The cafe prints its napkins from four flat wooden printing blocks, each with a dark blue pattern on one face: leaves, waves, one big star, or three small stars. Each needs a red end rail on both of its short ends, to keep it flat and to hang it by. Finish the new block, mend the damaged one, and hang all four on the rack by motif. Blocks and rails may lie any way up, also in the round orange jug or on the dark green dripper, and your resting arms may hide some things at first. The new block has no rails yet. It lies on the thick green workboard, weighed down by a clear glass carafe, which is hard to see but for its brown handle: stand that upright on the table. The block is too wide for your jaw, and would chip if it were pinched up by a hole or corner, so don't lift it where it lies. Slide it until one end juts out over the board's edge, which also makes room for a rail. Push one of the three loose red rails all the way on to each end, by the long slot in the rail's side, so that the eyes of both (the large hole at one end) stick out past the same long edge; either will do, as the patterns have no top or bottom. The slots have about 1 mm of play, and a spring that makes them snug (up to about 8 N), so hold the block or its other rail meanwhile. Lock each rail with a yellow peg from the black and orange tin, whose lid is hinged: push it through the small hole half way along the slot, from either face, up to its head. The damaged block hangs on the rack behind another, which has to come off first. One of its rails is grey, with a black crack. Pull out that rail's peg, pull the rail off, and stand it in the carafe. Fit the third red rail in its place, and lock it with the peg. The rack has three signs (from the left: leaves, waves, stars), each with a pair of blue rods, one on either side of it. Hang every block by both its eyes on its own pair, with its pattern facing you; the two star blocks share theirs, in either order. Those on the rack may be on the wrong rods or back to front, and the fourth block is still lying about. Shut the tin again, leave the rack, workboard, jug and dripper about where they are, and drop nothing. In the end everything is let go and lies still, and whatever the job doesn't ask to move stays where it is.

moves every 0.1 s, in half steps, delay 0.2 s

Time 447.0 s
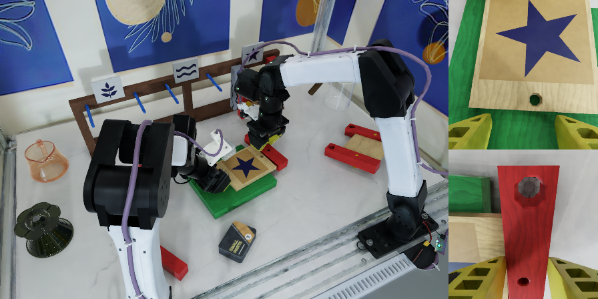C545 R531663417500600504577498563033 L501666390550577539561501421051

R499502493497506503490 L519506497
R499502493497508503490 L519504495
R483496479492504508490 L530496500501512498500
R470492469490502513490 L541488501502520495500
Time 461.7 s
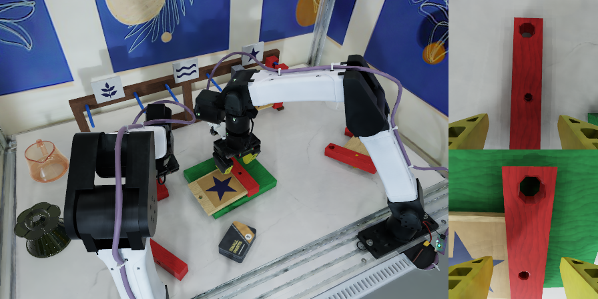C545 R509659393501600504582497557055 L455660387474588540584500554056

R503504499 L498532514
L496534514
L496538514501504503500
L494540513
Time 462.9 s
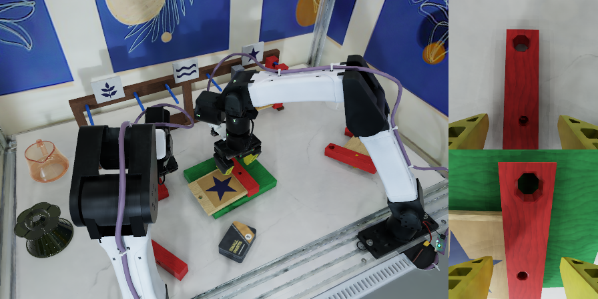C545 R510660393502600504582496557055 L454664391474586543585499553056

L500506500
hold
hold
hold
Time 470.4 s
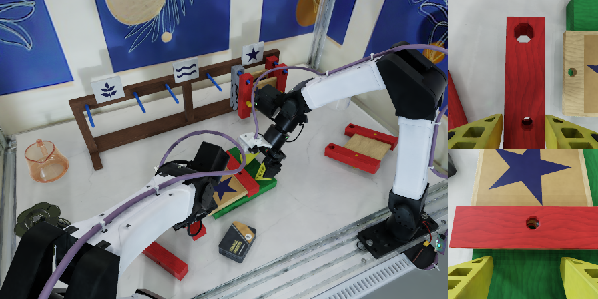C545 R520663390447578466444499583055 L481654354480587544583492555033

R497496501
hold
hold
hold
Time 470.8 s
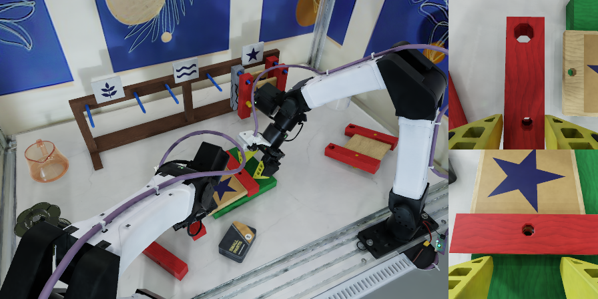C545 R518661390446576465444498583055 L481654354480588544583492555033

L496514520502504501490
L489526539502510501490
L487536555504514502490
L489538561504516502490
L498528554504516502490
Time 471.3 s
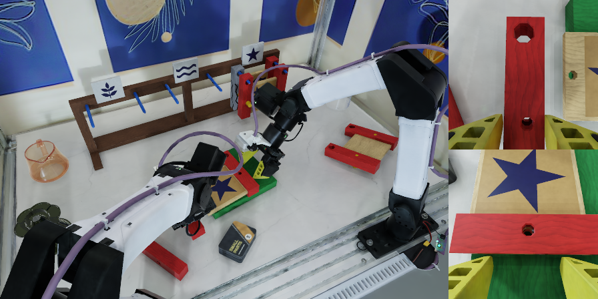C545 R518661390446576465444498583055 L479656356481587544584492553033

L504520552504514500490
L506518546504512500490
L503516543504510500490
L503512538505508498490
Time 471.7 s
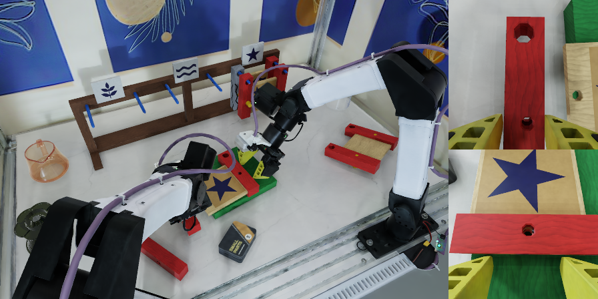C545 R518661390446576465444498583055 L478661362482587545588493548033

L503510534505506498490
L506508531
L512508527
L514506528
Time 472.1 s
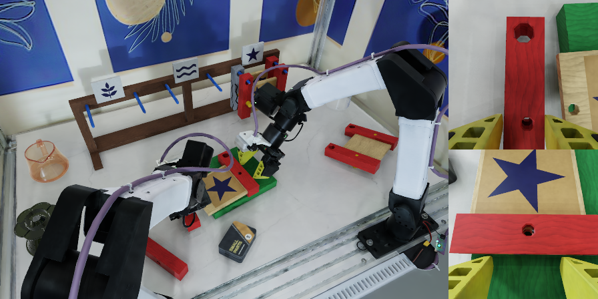C545 R518661390446576465444498583055 L478663366484587547589492544033

L516500529
L513496530
L513490530507500499490
L512488527507500499490
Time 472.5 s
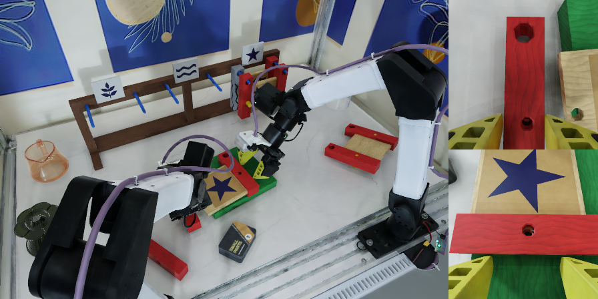C545 R518661390446576465444498583055 L478665366484588546589493544033

L510490526507500499490
L508490526507498499490
L508490526505498498490
L506490522
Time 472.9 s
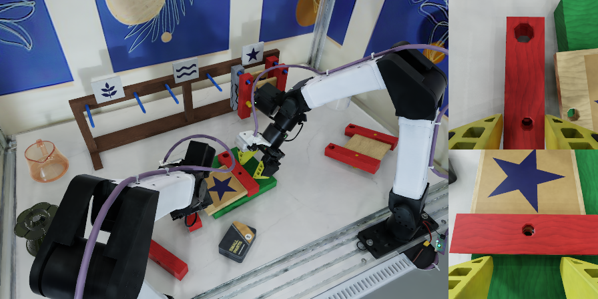C545 R518661390446576465444498583055 L479665367484587546590493543033

L503494514
L500498504
hold
hold
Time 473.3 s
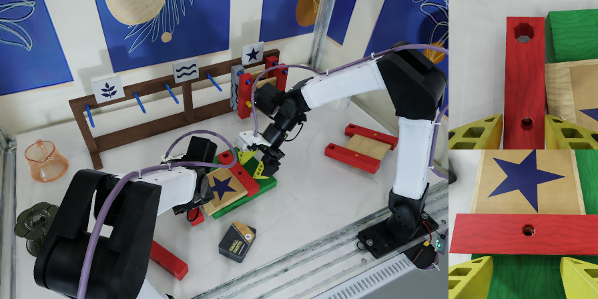C545 R518661390446576465444498583055 L480664370485586548590491543033

hold
R498502499500504500500
R496502498500508500500
R495502496500512500500
R490498498500514500500
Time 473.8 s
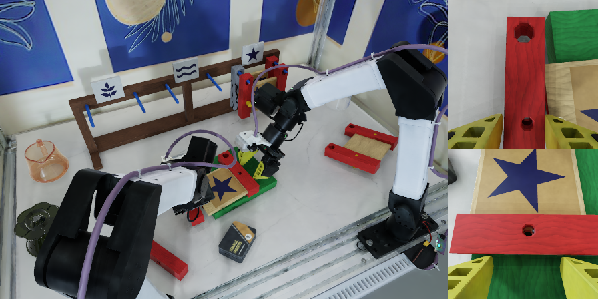C545 R518662390446576465444498583055 L480664370485586548590491544033

R485490500503512503500
R481482503504510506500
R481480503504508506500
R480478502503506508500
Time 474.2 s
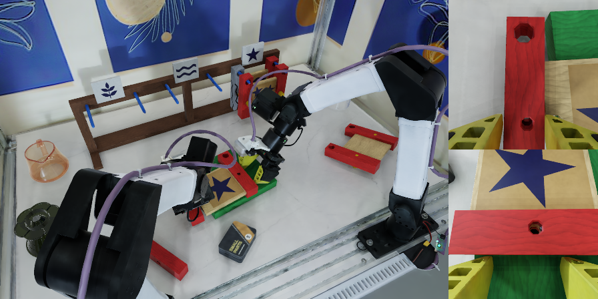C545 R518664388447578466447501585055 L480664370485586548589491544033

R480478502505504509500 L500500500
R480478502505504509500 L503500499500496500490
R483478504505504509500 L503500499500494500490
R483478504503502508500 L503500499500492500490
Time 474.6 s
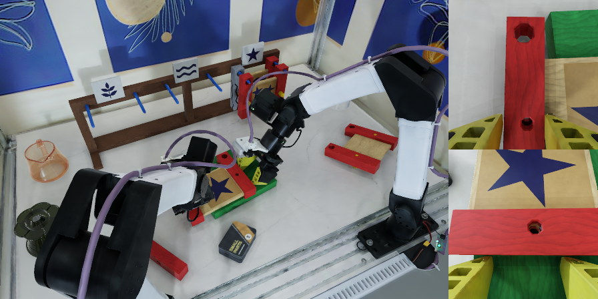C545 R517664388447578467449501586055 L480664370485586548589491544033

R477472499501496512500 L516484509502496496490
R467466490500488515500 L530470515504500491490
R462458481497484521500 L544464524508510486490
R455450474496482524500 L561462531513520480490
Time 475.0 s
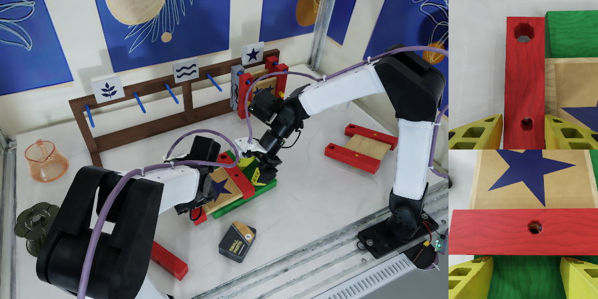C545 R517664387447578467448501586055 L481663370485586548588490546033

R451448468494480528500 L574458537518526475490
R444442463494476533500 L587450545522530470490
R444442463492478534500 L582448547524528471490
R443438462491476535500 L581446549524528469490
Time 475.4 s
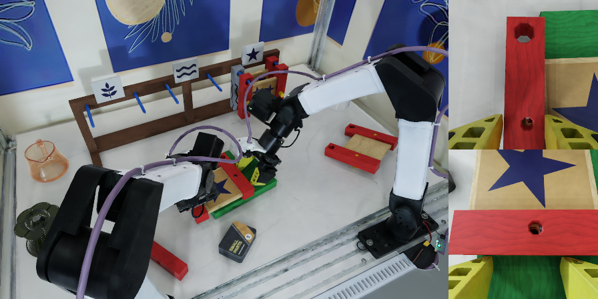C545 R516663386447578466447501585055 L483662370485587547589491545033

R443438462491478535500 L581446549524528469490
R443440462491478535500 L581446549524528469490
R444440464493478536500 L583446550524528469490
R444440464493478536500 L583446550526528470490
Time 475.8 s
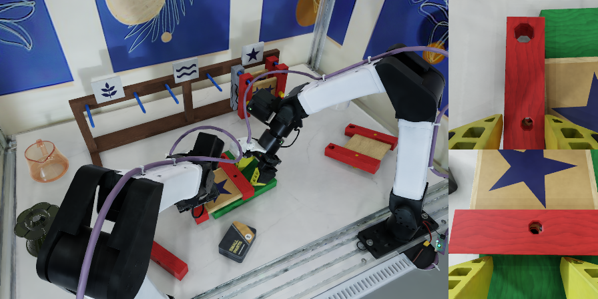C545 R516663386448578466447501585055 L483662370485587546589491545033

R444440464491478535500 L582446551525524467490
R444440464491480535500 L580444552526518466490
R445440467491480535500 L579444554527512464490
R445440467491482535500 L578444556528506462490
R446442470490482533500 L574446556528504462490
R447444470491484531500 L567448556529504465490
R448446473493484532500 L563450556527506468490
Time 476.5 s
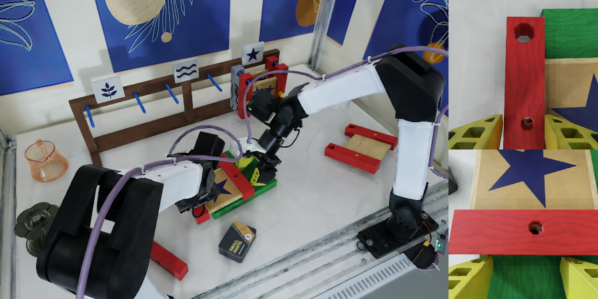C545 R516663386448578466447502585055 L483662370485588546588490547033

R452450475493486530500 L562452553526506470490
R457458483495488526500 L546462544522506479490
R465464491497490521500 L534472537517506486490
R465466491497490521500 L532472536517506486490
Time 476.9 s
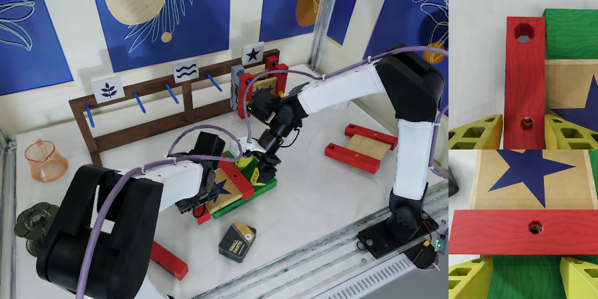C545 R516663386448578465446502584055 L483662369485588545586489549033

R469470495498492519500 L522478529515504491490
R474474500499494517500 L513484525513502495490
R477478503502494516500 L508488521511502496490
R478480506503496514500 L504490517510500498490
R480480506501496513500 L502490516509500500490
R482482507501496512500 L498494514508500501490
R484486511502498510500 L493496510505498502490
R485488513503498508500 L488498508505498504490
R489490515503500508500 L485500504504498506490
R489490515503500508500 L485500504504498506490
R489490515503500508500 L489500504504498506490
R487490514503500508500 L492500503
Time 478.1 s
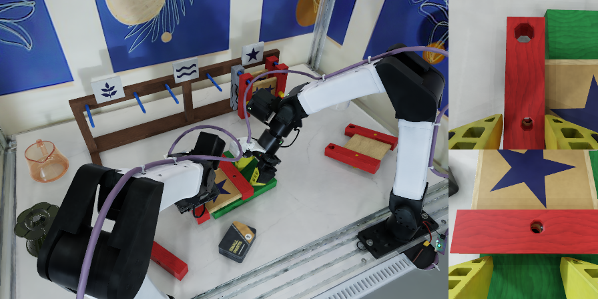C545 R516663386447578465446501584055 L483662370484588545586490550033

R487490514503500508500 L492500503
R489490510504498506500 L490500502
R490490509502498505500 L492500503
R492492508 L495502502
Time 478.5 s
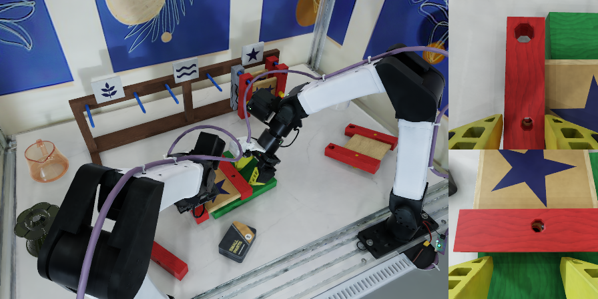C545 R515663386447577466446500584055 L482662370482587546586491550033

R497498503 L497502503
hold
hold
hold
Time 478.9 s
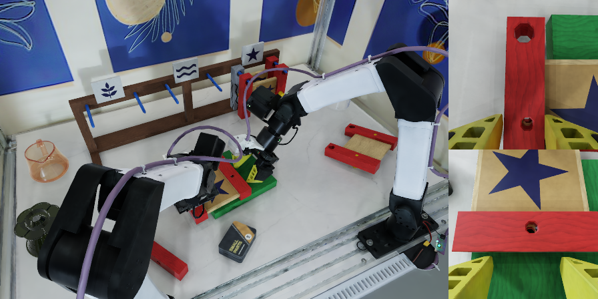C545 R514662387445577467445497584055 L481662370481587546586492551033

hold
hold
R492494492498498504500 L515492506502506495490
R483488484499494506500 L529486515507514490490
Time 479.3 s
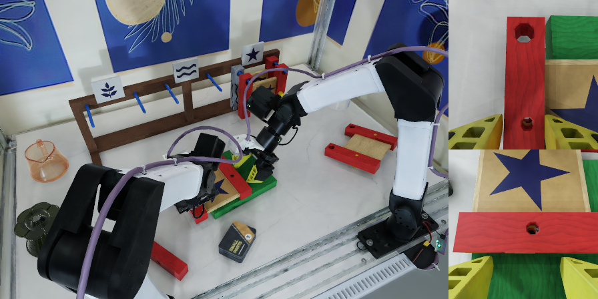C545 R514662387445577466445498584055 L481662370481586547586491550033

R476482476498490510500 L548476525509522484490
R471474472495488515500 L564466533514528478490
R465468465494486519500 L577458538518532475490
R461462459493482521500 L592450545520536469490
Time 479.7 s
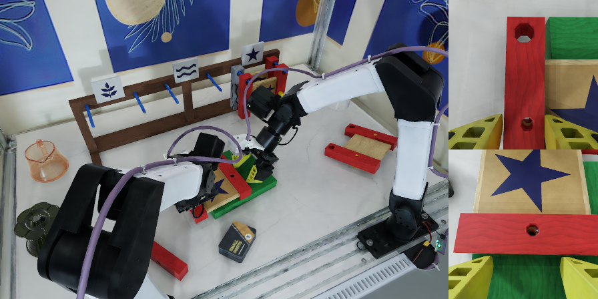C545 R514661387445576466445498584055 L481662370481586547587492549033

R458460456492482523500 L594450545521536468490
R455456452491480525500 L595448546521536468490
R455456454491480525500 L595448546522534466490
R455456454493480525500 L594448545522534466490
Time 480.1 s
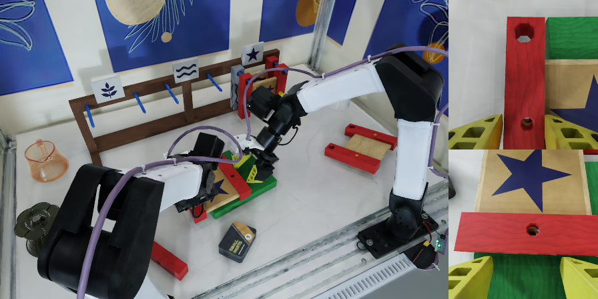C545 R514661387445576465445499584055 L481662370481586547587493548033

R454456456493480525500 L595448546522534466490
R454456456493482525500 L595448546522534466490
R454458456493482525500 L595448546522534466490
R454458456493482525500 L595448546522532466490
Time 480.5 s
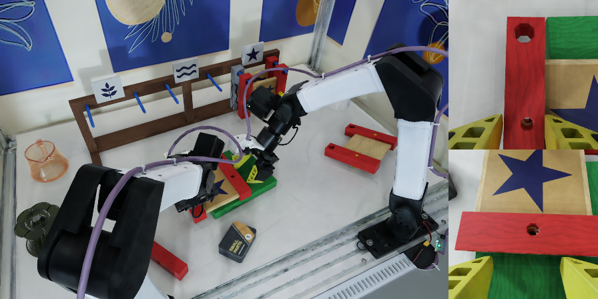C545 R514661386446576465445499584055 L481662370481586547588493547033

R454458456493482525500 L595448546522532466490
R454458456493482525500 L595448546522532466490
R453458458493482525500 L594448545521528463490
R453458458493482525500 L593446547521524461490
R455458458493484525500 L592446549522516459490
R454458460491484525500 L589444550524510456490
R456460461492486523500 L585446550523508458490
R457462464492486523500 L580446551523506458490
R461464465493488521500 L578448547523508462490
R462466466494488519500 L574450545522510466490
R470474474495490515500 L560462537516510474490
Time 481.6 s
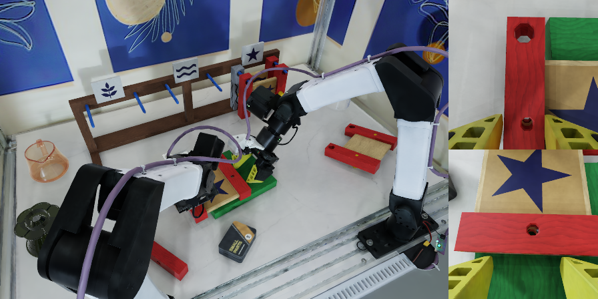C545 R514661387445576465445499583055 L481662370482586547586491550033

R476482481499492513500 L548470530512510481490
R478482481497492512500 L546472529512512481490
R482488486499494508500 L536478522508508486490
R485492489501496507500 L528482517507506490490
R488494493502498505500 L522486514506506492490
R491496496503498503500 L518490510503504493490
R491498496 L516490509502504495490
R494500499504500502500 L513494506
R496502500 L507496503501502498490
R498504504504502500500 L503498499498502499490
R500506504505502498500 L499500497497500501490
R503506503 L499500497
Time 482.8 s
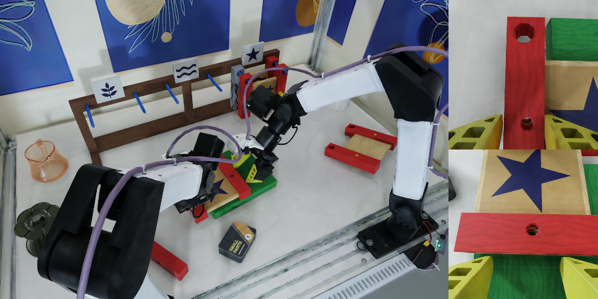C545 R514661387445576465445498583055 L481662370481586547585491551033

R501506503 L500500496
R504508502 L502500496
R502506501 L502500496
R502508501 L502500496
R504508502 L502500496
R504508502 L502500496
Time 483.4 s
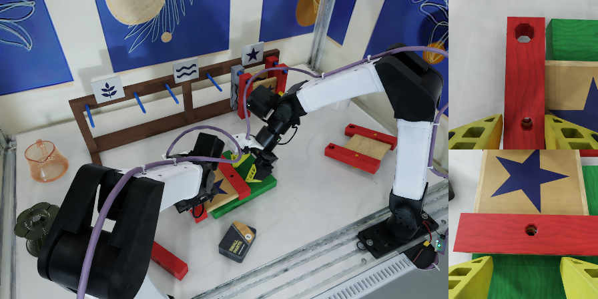C545 R513661387444576466445498583055 L481662370481586547585491551033

R504506500 L502500496
R505506498 L502500496
R506504496
R504504495
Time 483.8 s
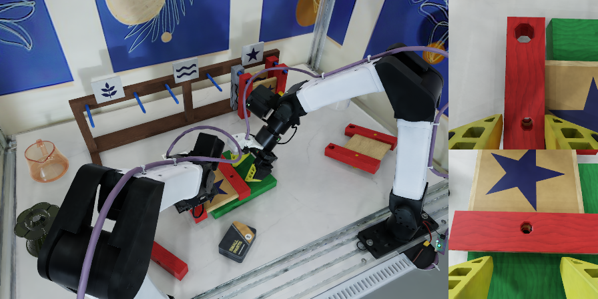C545 R513661388444576467445496584055 L481662370481586547586491551033

R502502495
R502500496
R502500496
hold
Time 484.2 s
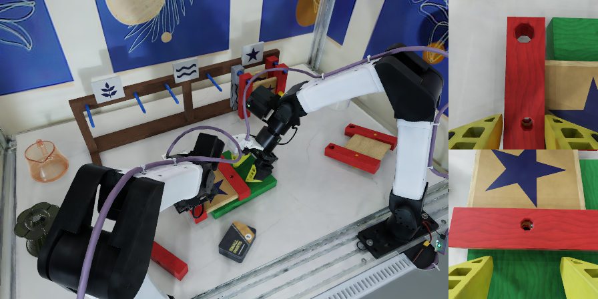C545 R514662388445577468446496584055 L481662370481586547586491551033

hold
R515484506498502499500
R527468512
R544456519498508499500
R556444522500512500500
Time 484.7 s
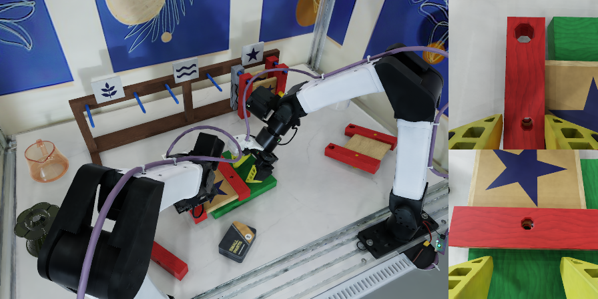C545 R514662388446577467446497584055 L481662370481587546586492551033

R572436525502518501500 L502488501
R583438521500522500500 L502476501
R585450520499524497500 L502468501
R588458519498528495500 L504460506503502499490
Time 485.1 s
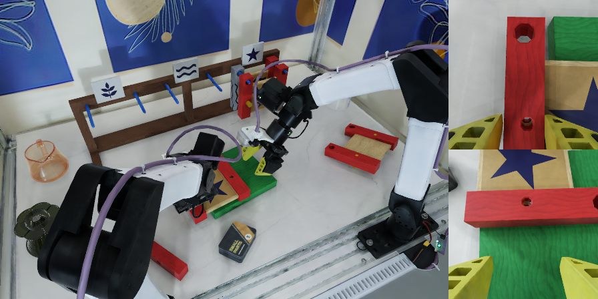C545 R521656391444577471451497587055 L481662370480587545586493551033

R591464516497534492500 L506452511505506498490
R587470512497534492500 L508450512507506499490
R588470513496536494500 L511446520507516499490
R589472515496538494500 L517442527506524501490
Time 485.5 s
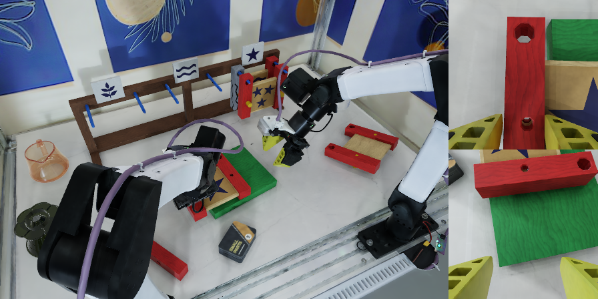C545 R534651394441578479464497593055 L481658370480588543586494551033

R585476515496536494500 L518444530506526501490
R586474514496536494500 L520448535506532501490
R589474511494536493500 L519456537504536502490
R585478506494534493500 L517464536504534502490
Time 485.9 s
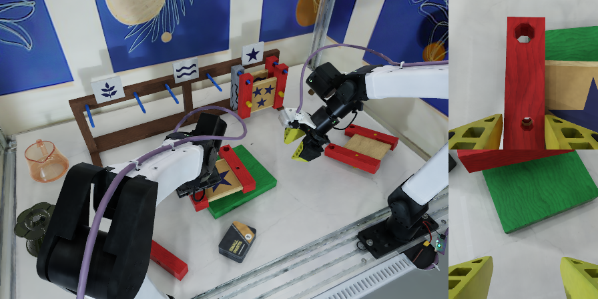C545 R546647397440579490481498598055 L484652373484588546591495542033

R587478505494534493500 L522472540503536503490
R591480503494536493500 L524482541501540503490
R584482502494534493500 L523488538499538502490
R587480496494534493500 L524492541501538503490
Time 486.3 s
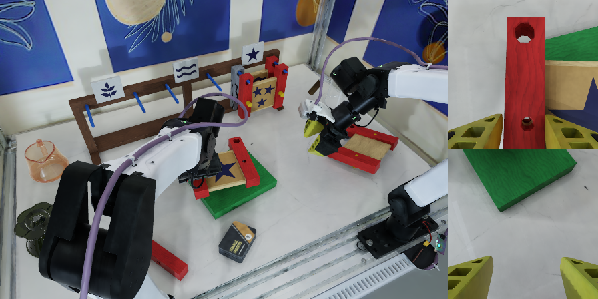C545 R558644400440580500498498600055 L486646378490587548596496526033

R588480493494534493500 L527498547503540503490
R582482492494530493500 L526500544504538502490
R554488487496518494500 L530518552504542500490
R527494483495506496500 L532524557507544499490
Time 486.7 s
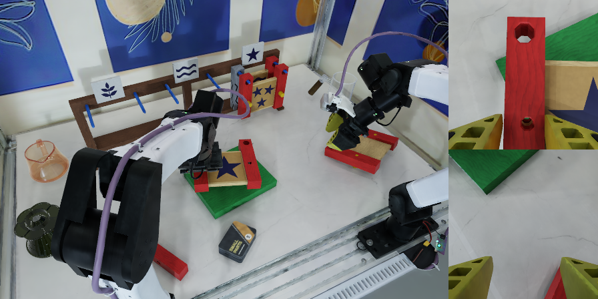C545 R571641403443581512519499598055 L488646383496588547600500509033

R513494486 L530520557510538498490
R509494489 L528518551513532495490
R510492493 L525512548516526494490
R510492493 L522512545516522494490
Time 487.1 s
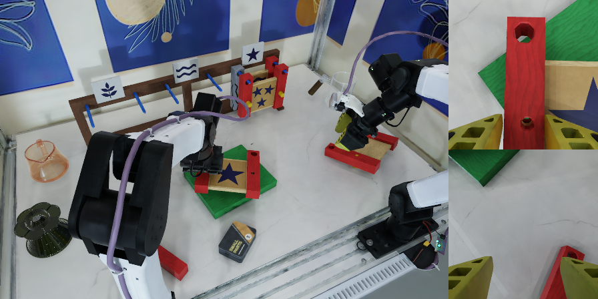C545 R575641402445583512524501597055 L491653386501591542600502492033

R507492494 L519518537512516492490
R505492498 L517518527510512493490
R502494501 L513520521510508493490
R501496503 L511520516508506492490
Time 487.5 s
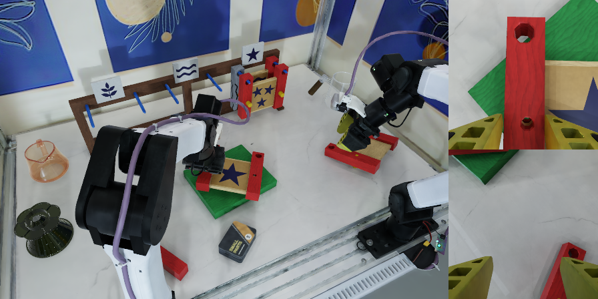C545 R576640401445583512524501597055 L493655390505589545599503483033

R498496504 L510524513508504492490
R498496504 L509528510505504493490
R498496504 L509526510505504493490
R498496504 L509520510505504493490
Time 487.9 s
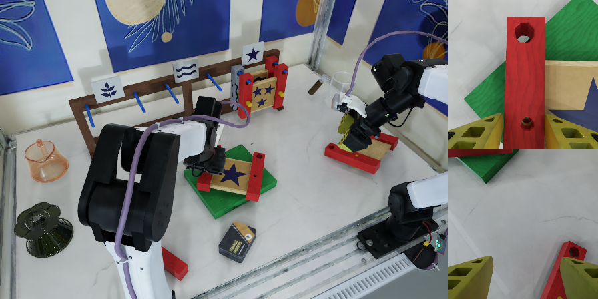C545 R576640401446583512524502597055 L493657391506589546598503482033

R498496504 L506518507505504493490
R498496504 L505516504502504495490
R498498504 L505516502502504495490
L505516502502504495490
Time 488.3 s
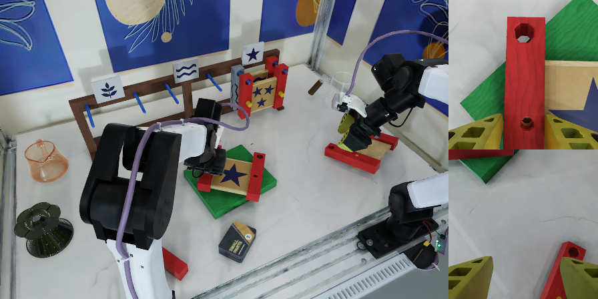C545 R576640401446583512524501597055 L493658392507588547598502482033

L505514502502504495490
L505512502
L504510502
L503508499
